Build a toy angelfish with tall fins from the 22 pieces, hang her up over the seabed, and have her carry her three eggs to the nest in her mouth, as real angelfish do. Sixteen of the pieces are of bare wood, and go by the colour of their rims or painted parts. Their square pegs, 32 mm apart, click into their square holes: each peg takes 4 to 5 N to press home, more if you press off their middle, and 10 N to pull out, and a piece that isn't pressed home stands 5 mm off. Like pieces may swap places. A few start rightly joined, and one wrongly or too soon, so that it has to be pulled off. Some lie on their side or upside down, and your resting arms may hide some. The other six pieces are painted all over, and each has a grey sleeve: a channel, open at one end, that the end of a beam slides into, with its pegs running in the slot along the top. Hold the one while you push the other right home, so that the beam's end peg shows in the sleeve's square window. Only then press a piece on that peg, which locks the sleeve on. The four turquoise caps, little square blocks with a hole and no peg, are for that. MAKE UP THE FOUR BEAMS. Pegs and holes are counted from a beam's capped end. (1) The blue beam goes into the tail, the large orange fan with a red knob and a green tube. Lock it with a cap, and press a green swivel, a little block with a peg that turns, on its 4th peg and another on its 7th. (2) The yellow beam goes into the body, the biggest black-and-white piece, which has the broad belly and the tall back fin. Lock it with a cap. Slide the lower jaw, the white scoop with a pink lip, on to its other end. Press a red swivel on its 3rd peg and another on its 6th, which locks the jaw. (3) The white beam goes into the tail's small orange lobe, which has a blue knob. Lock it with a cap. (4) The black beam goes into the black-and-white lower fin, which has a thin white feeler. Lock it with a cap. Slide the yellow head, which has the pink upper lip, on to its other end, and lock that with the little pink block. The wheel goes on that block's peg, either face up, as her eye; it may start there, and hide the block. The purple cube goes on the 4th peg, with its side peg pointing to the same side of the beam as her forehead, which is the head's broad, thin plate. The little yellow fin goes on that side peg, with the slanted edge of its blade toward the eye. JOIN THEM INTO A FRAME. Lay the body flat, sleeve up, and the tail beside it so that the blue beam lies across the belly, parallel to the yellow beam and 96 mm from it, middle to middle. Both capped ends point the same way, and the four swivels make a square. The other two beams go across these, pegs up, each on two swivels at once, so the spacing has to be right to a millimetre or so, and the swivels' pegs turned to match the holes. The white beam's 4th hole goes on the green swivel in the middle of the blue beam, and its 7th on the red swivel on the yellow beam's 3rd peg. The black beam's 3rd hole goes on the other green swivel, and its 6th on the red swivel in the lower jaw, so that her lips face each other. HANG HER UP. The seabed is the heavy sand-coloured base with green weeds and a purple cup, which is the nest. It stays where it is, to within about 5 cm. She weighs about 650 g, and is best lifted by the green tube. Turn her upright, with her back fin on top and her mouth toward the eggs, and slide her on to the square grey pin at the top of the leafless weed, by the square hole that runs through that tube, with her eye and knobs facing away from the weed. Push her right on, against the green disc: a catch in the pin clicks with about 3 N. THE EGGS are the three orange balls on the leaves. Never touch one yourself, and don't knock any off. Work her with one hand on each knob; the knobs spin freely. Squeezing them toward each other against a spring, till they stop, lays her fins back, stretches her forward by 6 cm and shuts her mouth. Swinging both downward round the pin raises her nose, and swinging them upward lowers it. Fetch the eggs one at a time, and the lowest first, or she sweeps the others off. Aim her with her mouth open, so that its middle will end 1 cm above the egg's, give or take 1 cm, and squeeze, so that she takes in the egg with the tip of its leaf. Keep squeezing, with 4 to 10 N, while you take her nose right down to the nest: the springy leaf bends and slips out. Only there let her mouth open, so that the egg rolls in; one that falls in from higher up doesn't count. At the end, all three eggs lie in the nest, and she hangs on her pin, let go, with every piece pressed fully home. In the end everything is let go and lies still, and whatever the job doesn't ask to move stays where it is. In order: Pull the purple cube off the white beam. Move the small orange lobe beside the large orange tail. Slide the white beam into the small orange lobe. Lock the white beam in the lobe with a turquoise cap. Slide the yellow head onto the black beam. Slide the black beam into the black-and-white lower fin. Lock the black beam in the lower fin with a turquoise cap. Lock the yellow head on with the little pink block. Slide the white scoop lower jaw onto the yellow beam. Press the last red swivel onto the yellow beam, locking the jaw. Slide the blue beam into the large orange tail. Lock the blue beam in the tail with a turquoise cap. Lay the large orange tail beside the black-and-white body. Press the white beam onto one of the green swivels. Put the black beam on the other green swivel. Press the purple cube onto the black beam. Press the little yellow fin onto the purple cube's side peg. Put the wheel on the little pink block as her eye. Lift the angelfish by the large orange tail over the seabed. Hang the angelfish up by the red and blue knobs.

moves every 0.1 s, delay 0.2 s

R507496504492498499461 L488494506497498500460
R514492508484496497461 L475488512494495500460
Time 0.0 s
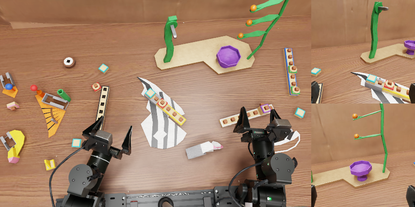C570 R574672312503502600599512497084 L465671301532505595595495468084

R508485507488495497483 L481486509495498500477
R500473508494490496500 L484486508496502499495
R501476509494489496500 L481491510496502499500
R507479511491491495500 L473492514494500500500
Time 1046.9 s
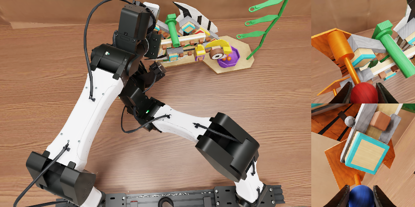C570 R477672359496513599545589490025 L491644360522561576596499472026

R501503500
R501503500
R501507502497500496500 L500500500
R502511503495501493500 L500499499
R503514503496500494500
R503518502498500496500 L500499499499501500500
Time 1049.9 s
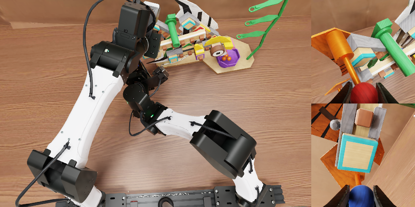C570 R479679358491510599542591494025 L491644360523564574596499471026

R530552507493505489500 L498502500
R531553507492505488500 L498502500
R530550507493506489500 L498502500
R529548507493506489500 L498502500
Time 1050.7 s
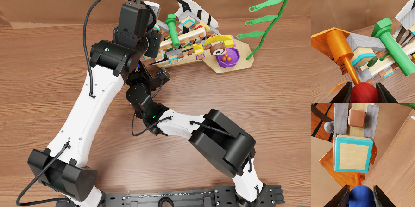C570 R479681358490510599542591495025 L491644360523564573596499471026

R528546507493506489500 L498502500
R526540506494505490500 L498502500
R521531505495505492500 L498501500
R519527505496504493500 L498502500
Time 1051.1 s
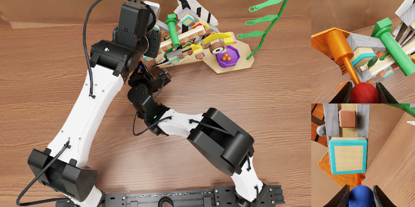C570 R482686359492513599545589492025 L491644360523564573596499471026

R519526505496505494500 L498501500
R519526505496505494500 L498501500
R519526505496505494500 L498502500
R519526505496505494500 L498502500
R519526505496505494500 L498502500
R519526505496505494500 L498502500
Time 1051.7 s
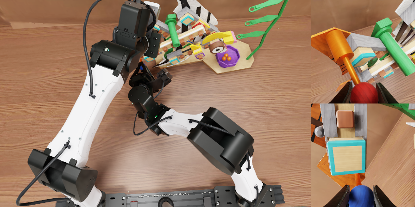C570 R482686359492513599546589492025 L491644360523564573596499471026

R517523504497504494500 L498502500
R513516502498503496500 L498502500
R507507500499502497500 L498502500
L498502500
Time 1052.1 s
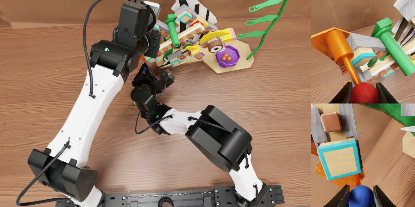C570 R486693361496517598550586487025 L491644360523564573596499471026

L498501500
L498501500
L498501500
R501500499 L498501500
R503501500 L498501500
R504502500 L498501500
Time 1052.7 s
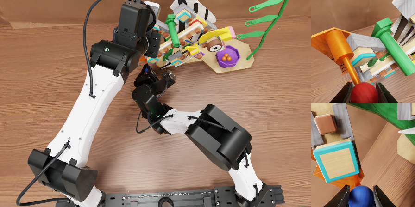C570 R487693361496517598550585487025 L491644360523564573596499471026

R505503500 L498501500
R503502500 L498501500
R502501500 L498501500
R501500500501500501514 L498501500499500500519
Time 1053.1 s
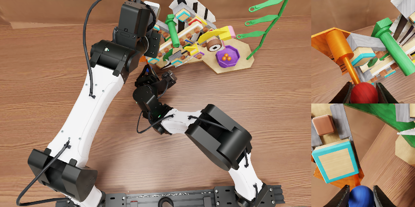C570 R488694361496518598551585487025 L491644360523564573596499471026

R501500500501500501514 L498501500499500500519
R498502498500499500508 L498501500499500500511
R495501498 L498500501
R495501498 L497500502
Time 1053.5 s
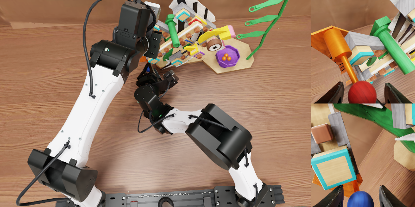C570 R489694361498517599551585487038 L492644360524565572595498470044

R494501498 L497500502
R494501498 L496501502
R494501498 L496501502
R494500493 L495498499
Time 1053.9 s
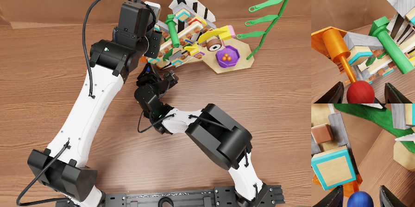C570 R489694361498517599551585487039 L492644359524565572595498470044

R494499488 L494495495
R495498481 L492489491
R494495476 L491483487
R490491472500496503500 L490476484503498500500
R485485469501495504500 L489470483505498499500
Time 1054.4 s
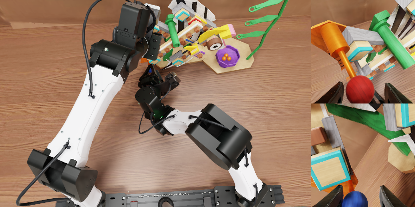C570 R493696359502517598553583484039 L491645357523568569595499470044

R485482466501495505521 L488466479505498499516
R487481462501495505521 L487465476504498500516
R487480462501495505510 L488467476504498500508
R488481466501496505500 L489468480505498499500
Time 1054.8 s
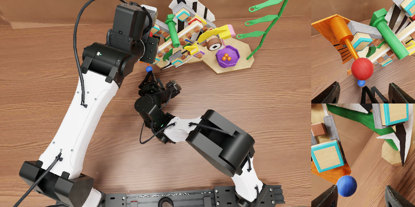C570 R492695350502517598553583484059 L489639351523568570595499469059

R488484471501496505500 L490473482504498499500
R489487479501496505500 L492480488503498499500
R490488481500496505500 L493483490503498500500
R489488482500495504500 L493485490502498500500
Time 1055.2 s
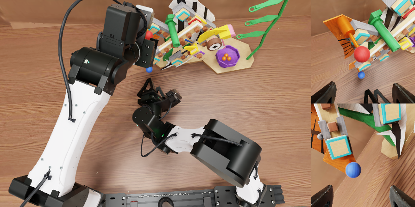C570 R492693343502516599553584485059 L487632346524566571595499469060

R488487481500495505500 L493484490503498500500
R487487482500495505500 L493482490504498499500
R488488482500495504500 L492482490504498499500
R489488483500495505500 L492483490503497500500
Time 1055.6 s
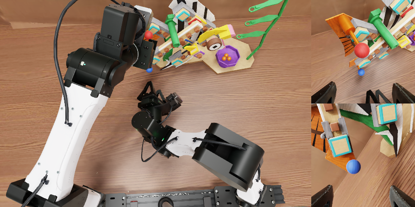C570 R492692340503517599553583485059 L487631344524567571595499469060

R489489483500495504500 L493484490503497500500
R489490486500495504500 L494486493503497500500
R488490488500494504500 L494489495503498500500
R489491490500494504500 L493490497503497500500
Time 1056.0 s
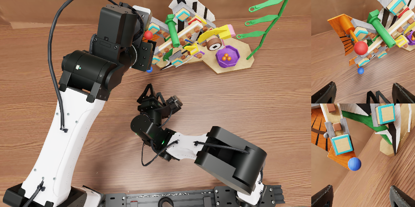C570 R493691337503516599553584485059 L486629341525566571595498469060

R488490491500494504500 L493491497503497500500
R487490491500494504500 L493491497503497500500
R487490491500494505500 L493491497503497500500
R487490491500494505500 L493491497502497500500
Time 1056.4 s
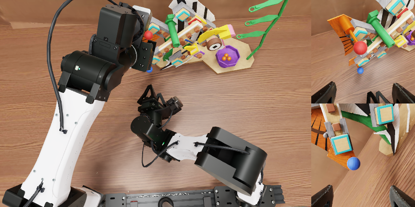C570 R493692337503516599553583484059 L486628341525566571595498469060

R487489491500494505500 L493492497502497500500
R487490491500494504500 L494493498502498500500
R487490491500494504500 L494494499502498500500
R487490491500494504500 L494494499502498501500
R487490491500494504500 L494494499502498501500
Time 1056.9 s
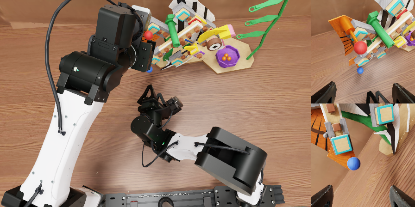C570 R493692337503516599553584484059 L486628341525566571595498469060

R487490491500494504500 L494494499502498501500
R489492493500495504500 L494494499502498501500
R493497496499496502500 L494494499502498501500
R495501498499497501500 L495495499
R496502499 L496496500
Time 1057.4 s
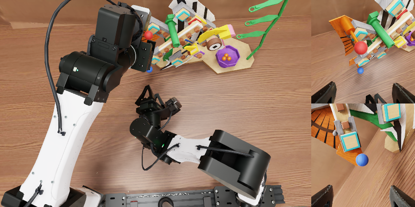C570 R491688335500515599550585487059 L486627341524566571595498469060

R497502499 L497499500
R497502499
R497502499
R496501499
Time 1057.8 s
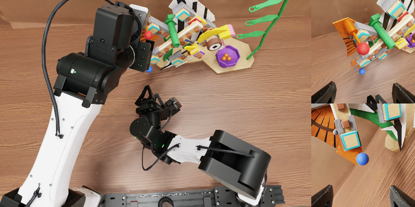C570 R491689335499516599551585487059 L485626340524565573595499470060

R496501499
R497501499
R497501499 L500502500
R497500499 L500502500
R497500499 L500502500
R497500499 L500502500
R497500499 L500502500
R497500499 L500502500
R498500499 L500502500
L500502500
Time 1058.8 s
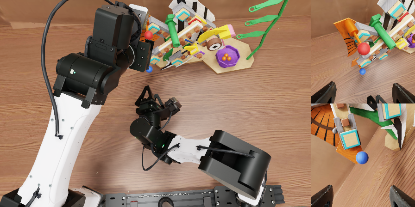C570 R490689335498516599550585487059 L485626340523565573596499470060

L500502500
hold
L500502500
L500502500
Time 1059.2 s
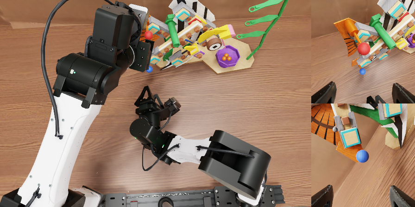C570 R490689334498516599550585487059 L485626340523565573596499470060

L500502500
L500502500
hold
L500502500
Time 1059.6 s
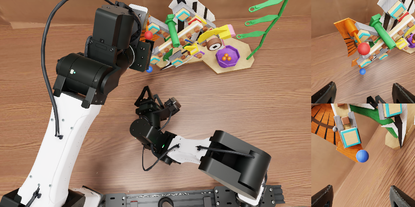C570 R490689334497516599550585487059 L485626340523565573596499470060

hold
hold
hold
hold
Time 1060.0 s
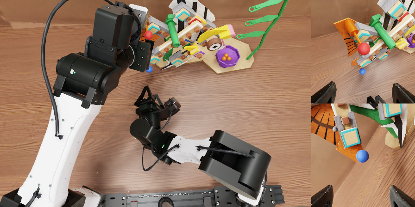C570 R490689334497516599550585487059 L485626340523565573596499470060

hold
hold
hold
hold
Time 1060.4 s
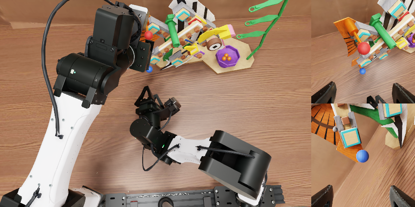C570 R490689334497516599550585487059 L485626340523565573596499470060

done
